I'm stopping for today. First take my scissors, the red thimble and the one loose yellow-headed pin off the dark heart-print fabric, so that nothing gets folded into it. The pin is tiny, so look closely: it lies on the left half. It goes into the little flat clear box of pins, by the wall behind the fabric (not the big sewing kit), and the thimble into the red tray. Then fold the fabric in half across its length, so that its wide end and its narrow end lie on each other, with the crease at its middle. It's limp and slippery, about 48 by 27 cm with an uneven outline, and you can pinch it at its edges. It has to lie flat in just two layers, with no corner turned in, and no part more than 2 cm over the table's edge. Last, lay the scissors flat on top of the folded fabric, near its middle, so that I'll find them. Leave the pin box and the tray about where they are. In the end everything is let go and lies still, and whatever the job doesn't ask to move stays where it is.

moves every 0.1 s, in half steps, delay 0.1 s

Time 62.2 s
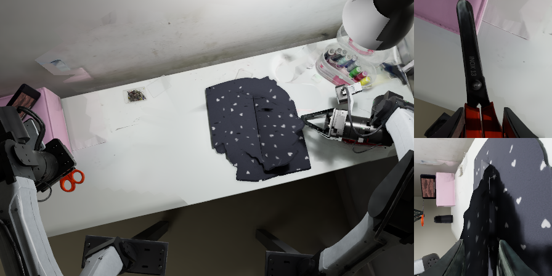C581 R561711295409532526534594504028 L423690264495600507581500559031

R537480487494502504500 L553512514
R527478484496500496500 L551510515502498502500
R517472481495498486500 L555512516502498502500
R525462486501498478500 L576516521502504502500
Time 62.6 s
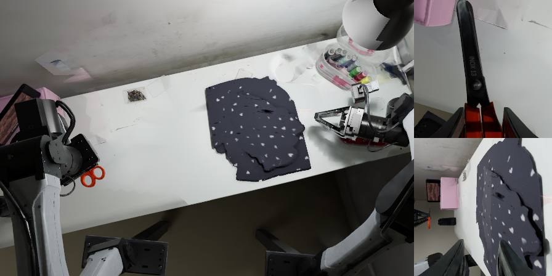C581 R567708295409532528534594503028 L434692266495600507583500555031

R519460491503498480500 L553512514
R520450495504500476500 L549512515502498502500
R518450493504500472500 L555516518500498504500
R516450493504500468500 L576520521500504504500
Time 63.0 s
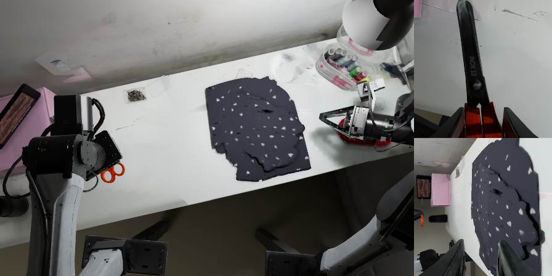C581 R570705294412540527542590505028 L444693269496600508586499551031

R514460497504500474500 L553520516
R516460497506502472500 L549520519498498502500
R516462497506502470500 L553520520498498502500
R516458493508502463500 L574524525498504502500
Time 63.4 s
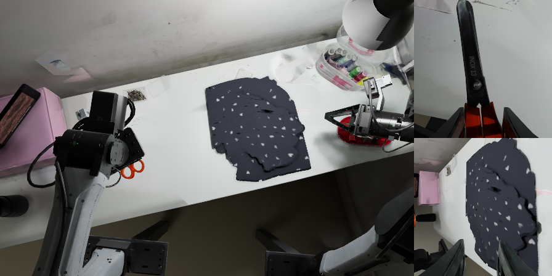C581 R572699294418550527553584507028 L455695271496600509589499546031

R512462495508502471500 L556516522
R516462495508502469508 L554510526502498502500
R516466493506502468508 L562506532504500502500
R517462491508500463505 L579510535504504502500
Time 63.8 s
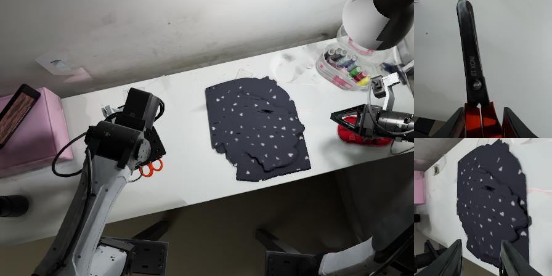C581 R574695292425560529564576508033 L465698273496600507591501542031

R514462495508500471500 L558510528
R514458493510500469509 L556512526502500502500
R513460489510500467508 L562510528502502504500
R515458483510500463500 L580514533502506504500
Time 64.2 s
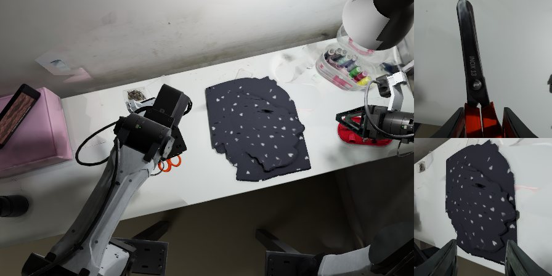C581 R576691291434569530574567510042 L476700276497600507592500538031

R511462489508500471500 L560512526
R513464487508500469509 L556512524502502502500
R515466487508502467509 L560512526502502502500
R517460481510502463505 L578514531502506502500
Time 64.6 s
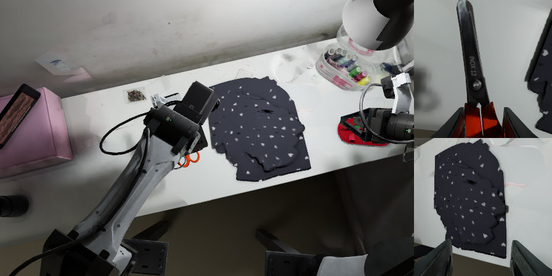C581 R578687289444576531582555513050 L486702279497600508594500534031

R511462487510502471500 L562514522
R513464487508502471508 L559516520500504504500
R513470489508502471508 L564514522500504504500
R515468487508500467505 L578518529500506504500
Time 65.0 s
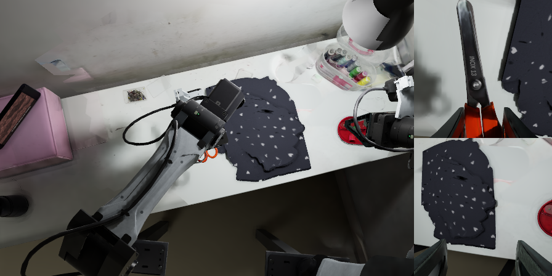C581 R580682286454582533589544514057 L498703282498600509596500529031

R511468489508500473500 L557518516498506504500
R508472495509502481500 L553520512498506506500
R506482500507502487500 L557518516498506504500
R504486504505502492500 L576520523500508504500
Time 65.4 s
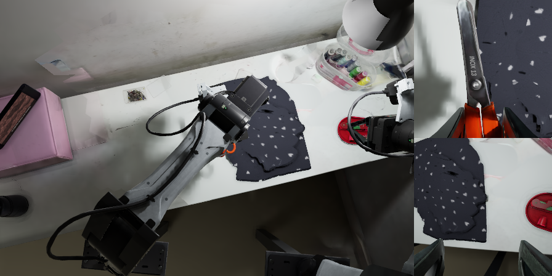C581 R581680284462586534593535515060 L508705285499600509597499525031

R502484504508500493500 L557520512498506506500
R502484504508500493500 L553528508496506506500
R500484504508500493500 L555530512496506506500
R500486504506500496500 L561534516498506506500
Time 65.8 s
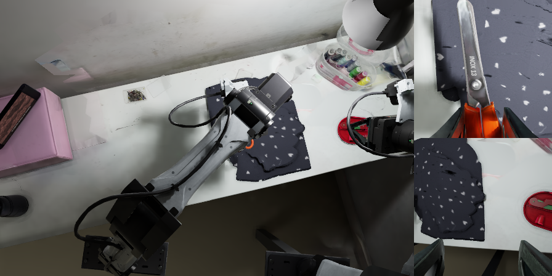C581 R582680284464587534593533515060 L520707289500599510598498520031

R500492504 L557546512496508506500
R502498506 L540552503497508508500
R502502504 L530552506497506508500
R502502504 L518540505498504506500
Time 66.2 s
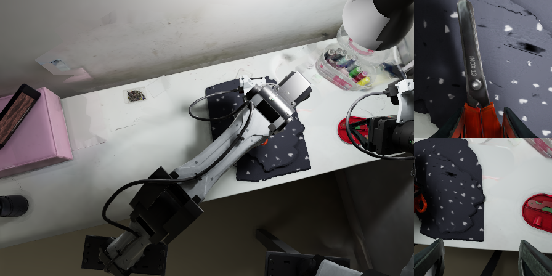C581 R581678284465587536594531516060 L529712291500600510599499516031

L512538503498502506500
L506536502
L506538502
R500504500 L504544502
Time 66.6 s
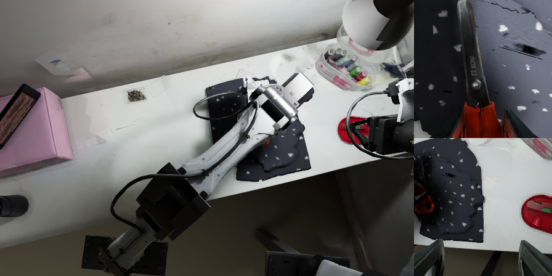C581 R582678284465586536594531516060 L530715291500600509599499515031

R500504500 L502546498498502506500
R500504500 L498548496498502506500
R500504500 L498548496498502506500
R500504500 L498544496498502506500
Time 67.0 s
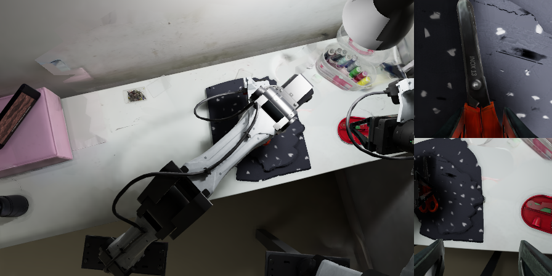C581 R582678284465586536594531516060 L531718292500600510599499515031

R500504500 L500536498498502506500
R500504500 L500530498498502506500
L498528496497502508500
L498528494497502508500
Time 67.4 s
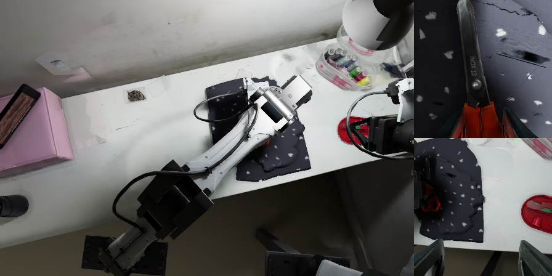C581 R582678284465587536594531516060 L531720292500599510599498515031

L498528494497502508500
L498524496498502506500
L498520496498502506500
L498510500
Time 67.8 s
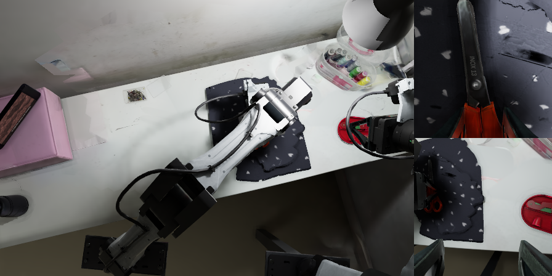C581 R582678284465587536594531516060 L531722291499600509599500514031

L498504500
hold
hold
hold
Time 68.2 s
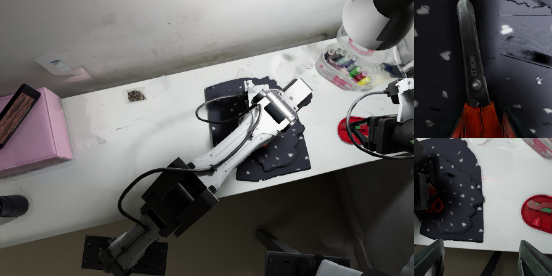C581 R582678284465587536594531516060 L531723291497600509599501514031

hold
L500504502
L500508502
L500512502
L500514500
L500514500500500500516
L500512500500500500516
L498512498500500500511
L498510498
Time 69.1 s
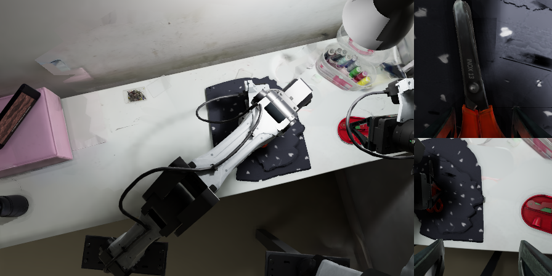C581 R582678284465587536594531516060 L531724292497600509599501514046

L498510496
L496506496
L496474496
L494442496
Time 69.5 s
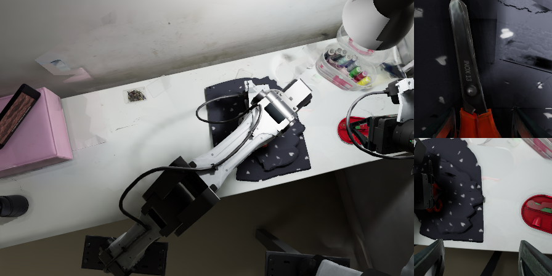C581 R582678284465587536594531516060 L531725292497599510599501514046

L475398492506500502500
L461360489514500499500
L427346481518500499507
L439370484516500497507
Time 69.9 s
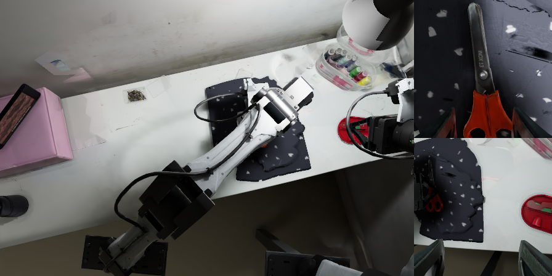C581 R582678284465587536594531516060 L529716291496599511599503513047

L422384479516500499500
L402406479516498503510
L378410472518498505510
L370392475524498500515
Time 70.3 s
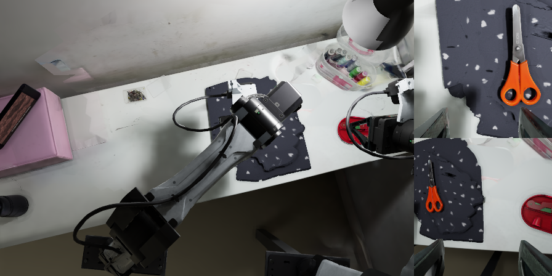C581 R582678284465587536594531516060 L516702285494598517599504512059

L374382478528498496510
L380390478526500498515
L384406476522500501510
L421438483514502503506
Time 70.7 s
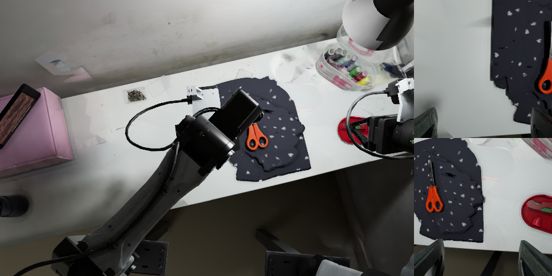C581 R582678284465587536594531516060 L497687281495596528599501514077

L455462489508502501500
L482480495
L490488497
L490486499
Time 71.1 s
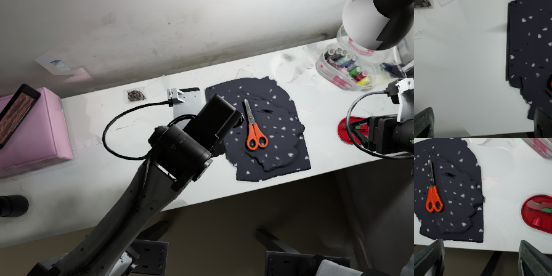C581 R582678284465587536594531516060 L491682280494595531599502513080

L492484499
L492484499
L494484498
L496486500
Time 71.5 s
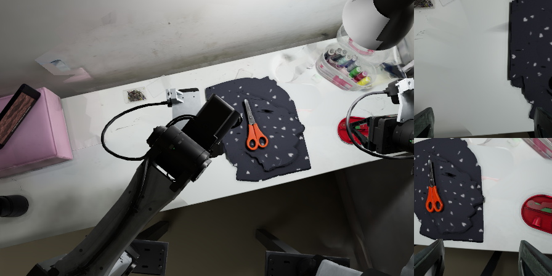C581 R582678284465587536594531516060 L490682280494595532599502513080

L498492502
L500496502
L502498502
L502498502
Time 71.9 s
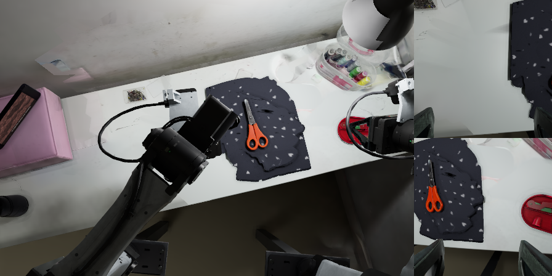C581 R582678284465587536594531516060 L489681279495594532599501513080

L502498502
L502498502
L502498502
L502498502
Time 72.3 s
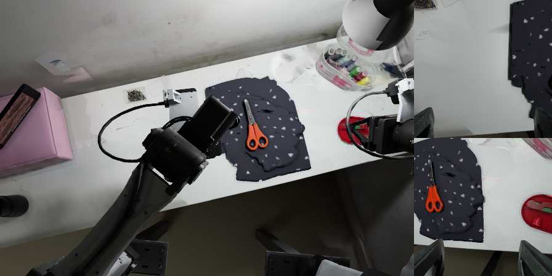C581 R582678284465587536594531516060 L489681279495594532599501513080

L502498502
L502498502
L502498502
hold
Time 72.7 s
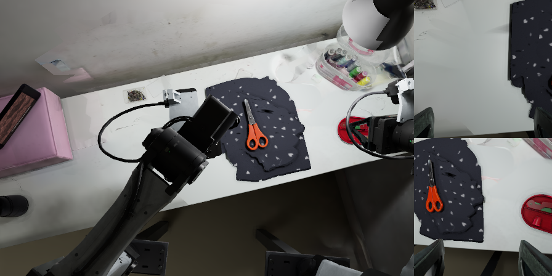C581 R582678284465587536594531516060 L489681279495594532599501513080

hold
hold
hold
hold
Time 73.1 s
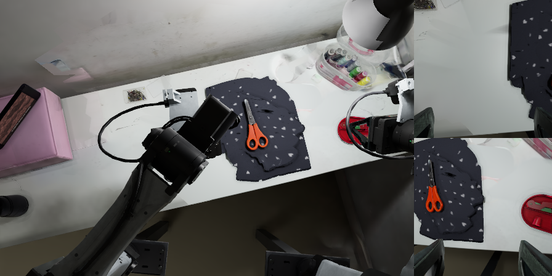C581 R582678284465587536594531516060 L489681279495594533599501513080

done
